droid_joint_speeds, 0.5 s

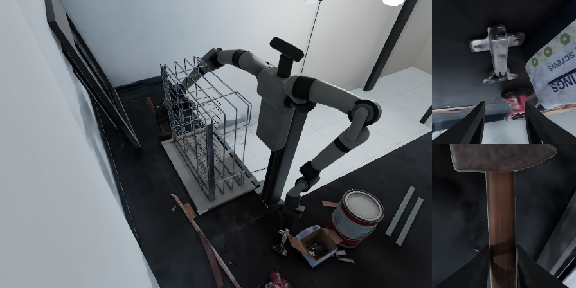R joints -35 72 -50 -86 -26 4 -34, 474 -467 63, 44 -15 -89, 90 16 41, 25. L joints -53 101 -101 -120 -86 13 -37, 235 450 81, 42 45 -79, -53 83 20, 38. Camera 730 748 1033, -34 -63 -70, -88 47 0

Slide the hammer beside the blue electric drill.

[0.00, -0.01, 0.00, 0.01, -0.01, 0.00, 0.00, 1.00, 0.00, 0.00, 0.00, 0.00, 0.00, 0.00, 0.00, 0.56]
